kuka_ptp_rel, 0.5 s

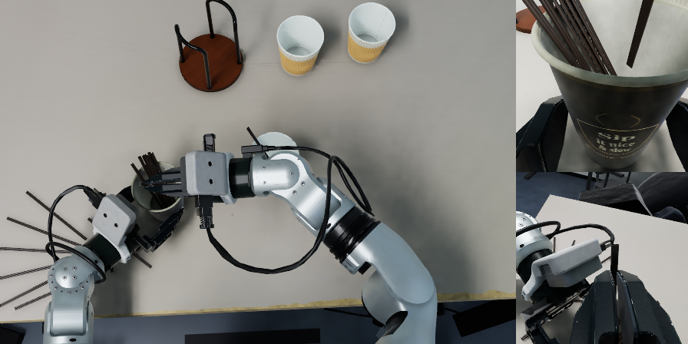R joints -70 -28 56 25 44 0 46, 311 117 162, -2 98 -21, 97 7 22, 3. L joints -11 21 3 2 -10 10 -43, 328 124 41, 74 -63 -26, -65 -76 1, 61. Camera 65 -18 939, 32 0 -95, 1 -100 0

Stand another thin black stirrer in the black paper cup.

R: PTP_REL {A1 2.33, A2 1.64, A3 0.47, A4 3.16, A5 -0.24, A6 -0.04, A7 -1.40}
R: GRIP(0.0)
L: GRIP(58.1)
